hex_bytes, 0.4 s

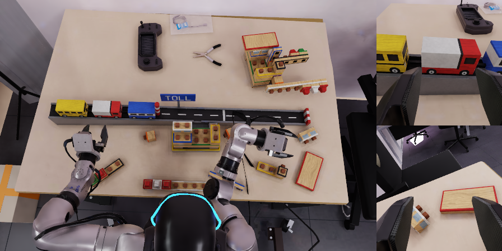R 322 828 235, 96 24 -15, -23 34 -91, 55. L -298 841 299, 3 26 97, 100 0 -3, 51. Camera 985, 0 94 34, 100 0 0

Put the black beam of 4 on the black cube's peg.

5F798D7A56C76AD69C5208008008008008008005F7
